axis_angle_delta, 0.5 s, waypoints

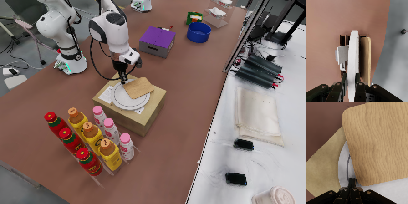R 460 -618 171, 1 2 -100, 73 -68 -1, 0. L -104 8 211, 4 0 -100, -97 -23 -4, 14. Camera 846 -1122 841, -22 55 -80, 90 44 6

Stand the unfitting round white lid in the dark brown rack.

right position: 2.5 6.5 1.7; rotation: -0.15 0.08 0.99 8.5
left position: 0.5 0.1 -2.1; rotation: 0.52 -0.81 0.27 0.1; gripper: 0.3
